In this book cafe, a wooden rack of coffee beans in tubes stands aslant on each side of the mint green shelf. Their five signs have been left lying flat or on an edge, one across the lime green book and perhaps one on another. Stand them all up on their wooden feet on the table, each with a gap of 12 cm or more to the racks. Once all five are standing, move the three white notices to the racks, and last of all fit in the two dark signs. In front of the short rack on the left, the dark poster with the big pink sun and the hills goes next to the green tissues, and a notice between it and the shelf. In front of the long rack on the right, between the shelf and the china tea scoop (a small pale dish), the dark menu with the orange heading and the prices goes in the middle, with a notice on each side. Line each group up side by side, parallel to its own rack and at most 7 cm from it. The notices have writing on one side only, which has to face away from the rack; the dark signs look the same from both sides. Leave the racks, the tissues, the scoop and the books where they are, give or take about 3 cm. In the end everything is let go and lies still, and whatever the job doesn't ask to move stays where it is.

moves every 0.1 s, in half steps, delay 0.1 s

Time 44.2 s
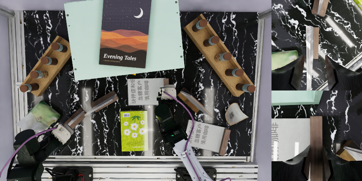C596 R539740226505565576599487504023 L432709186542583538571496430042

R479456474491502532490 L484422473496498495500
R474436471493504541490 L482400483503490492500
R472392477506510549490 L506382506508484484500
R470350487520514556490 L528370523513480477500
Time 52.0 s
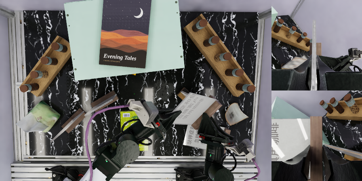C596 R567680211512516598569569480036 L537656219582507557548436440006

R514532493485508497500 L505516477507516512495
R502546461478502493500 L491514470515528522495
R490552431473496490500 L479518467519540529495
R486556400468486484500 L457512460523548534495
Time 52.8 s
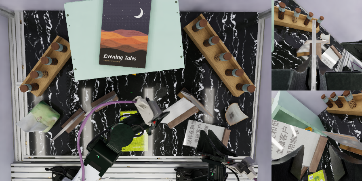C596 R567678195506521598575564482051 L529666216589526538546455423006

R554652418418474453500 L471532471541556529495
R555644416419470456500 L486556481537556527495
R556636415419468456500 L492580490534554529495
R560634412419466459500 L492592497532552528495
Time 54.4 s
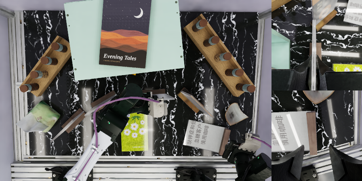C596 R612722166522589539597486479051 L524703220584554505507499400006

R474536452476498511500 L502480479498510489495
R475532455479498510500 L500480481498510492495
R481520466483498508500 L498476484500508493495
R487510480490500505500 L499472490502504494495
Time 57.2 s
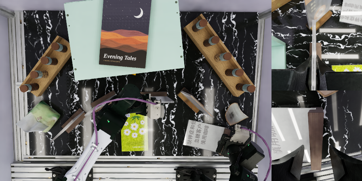C596 R611740164516594529598489483049 L524707217587549500501498400008

R501502503501502498487 L499514502501498503531
L499510502
L499508502
L498510499
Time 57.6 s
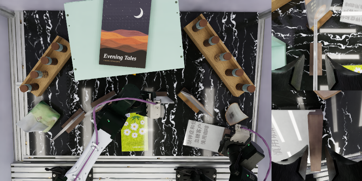C596 R611740165516594530598489483034 L525707217587549500501499400042

L498510499
L498510499
L500506500
L500504500
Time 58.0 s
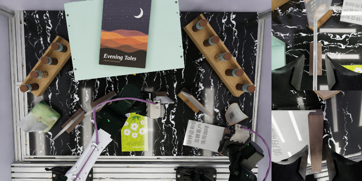C596 R611741165517594530598488482034 L524708217587549500501499400042

hold
hold
hold
hold
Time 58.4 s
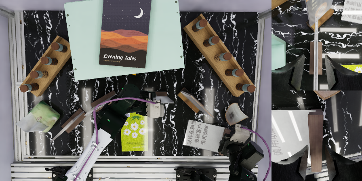C596 R611741165517594530598488482034 L524709218586550501502499400042

hold
R500500500500500500466
R500500500500500500466
R500500500500500500477
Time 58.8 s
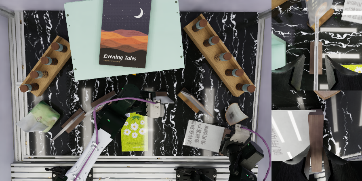C596 R611741165517594530598488482023 L524709218586550501502499400042

R500500500500500500477
R490502493497498505477 L497502493497502501500
R480506487495496511490 L495506490493502503500
R475492486496498517490 L483492486493504503500
R473480487497498519490 L473478482493504503500
R464468486496496528490 L463460483493504503500
R460456488500496533490 L456442488494506501500
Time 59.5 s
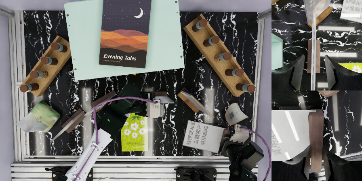C596 R610741164515594529598490482023 L523710216585552500502496400042

R452436497504498541490 L451414501496498495500
R441426502510498547490 L453394510494492491500
R442394522523500549490 L467362507492478483500
R447370537533504548490 L481332504489468476500
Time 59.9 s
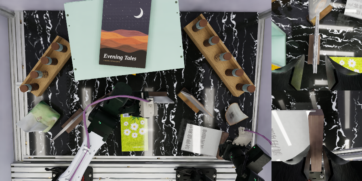C596 R605734162500596528598506480023 L516701218585553502507493400042

R448360550543508545490 L508332488482458469516
R445360555546508542490 L527338484480452465516
R436372554546508542490 L545362482476446463512
R433378554545510541490 L559392476470444461500
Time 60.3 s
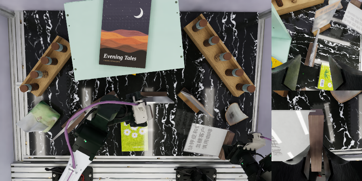C596 R602717169488589544595523478023 L515678217589542517525485404058

R438376562547510541490 L569418471464444460500
R443372568550510537490 L570428477464442457500
R446370575551508538490 L564426482466438454500
R445370581551506536490 L559420483468436450500
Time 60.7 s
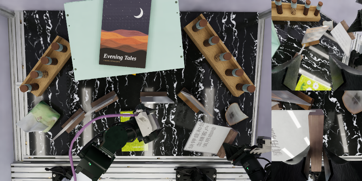C596 R597705176481579558589539476023 L525667208589532532542465416058

R446372586552502534490 L555416481472436448500
R448368590553500532490 L552416479473436446500
R453378579551496528490 L554434461477452454500
R455386569544492524490 L556450448480466461500
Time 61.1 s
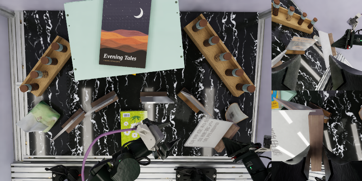C596 R591695186475567570582554478023 L535658200584521550552444436058

R464406548537490517490 L538468468489478473500
R474420533530490513490 L519478493495482482500
R480434523526490508490 L503482517500486488500
R485442516523490505490 L496484524503486492500
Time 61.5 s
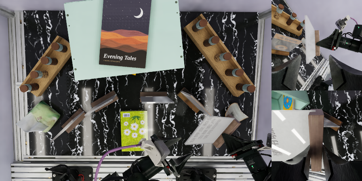C596 R588689191471559575578560482023 L542655191582516554550434444058

R485444516521490504490 L497486519504492493500
R486444515522490503490 L497488515503494495500
R487450513519490503490 L500490512503496495500
R489464510515492503490 L499494509
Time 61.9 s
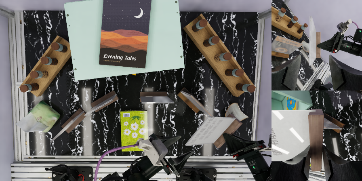C596 R588685192470556578577562486023 L542654193581514557550433445058

R489480502509494504490 L499498509
R493492500 L498504506
L499506504
R499502497 L500506500
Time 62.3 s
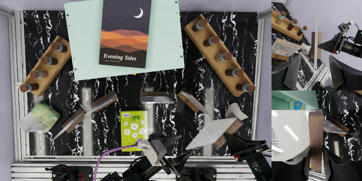C596 R586681194466550580577564492023 L541652194580512559550433445058

R501504496 L501506498
R502506497 L501506498
R502506497 L501506498
R503508499 L501506498
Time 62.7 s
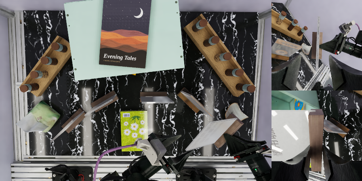C596 R586681193466550580577564493023 L541653194580512559550433445058

R503508499 L501504498
R501508498 L501504498
R503508499
R501508498
R501508498
R501508498
R503504499
hold
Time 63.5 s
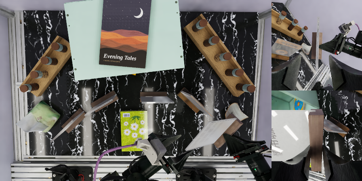C596 R586681193466550580577564492023 L541653194580512559550433445058

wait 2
L525508509
L550512518503500502500
L570518524
L581518529503502502500
L575512520
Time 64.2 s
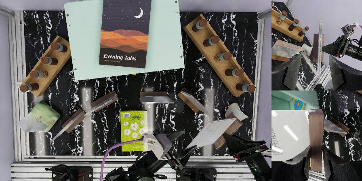C596 R586681193466550580577564492023 L545655197579513559552433446058

L564498516505504496500
L539486509505502496478
L524480504505500496478
L514476500506500494484
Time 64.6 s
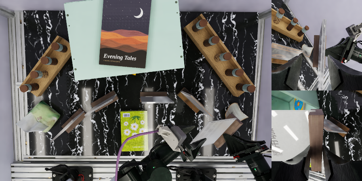C596 R586681193466550580577564492023 L554661200580516558552434446045

L511476498505500496500
L511480498505502496500
L511480498505502496500
L511482498505502496500
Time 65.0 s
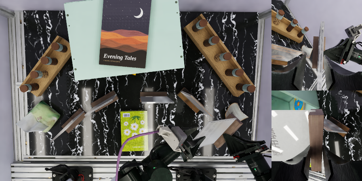C596 R586682193466550579576564492023 L555659200580515559552434446036

L508492498
L507500500
L503502502
hold
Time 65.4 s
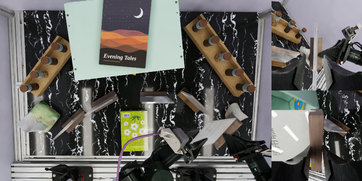C596 R586682193466550579576564492023 L556658200580513558551433445036

L499496502
L499494502
L499496502
hold
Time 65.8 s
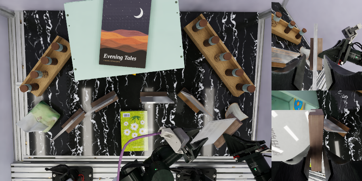C596 R586682193466551579576564492023 L556658200580513558551434445036

hold
hold
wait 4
L498500499499500502464
L498500499499500502464
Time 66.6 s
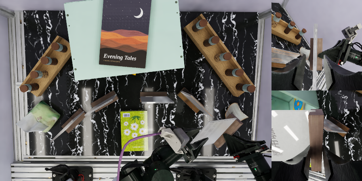C596 R586682193466550579577564492023 L556658200580512558550434444030

L500500500499500502477
L499502502499498502495
L499502502499498502495
L499502502499498502495
R499500502500500500529 L498502503
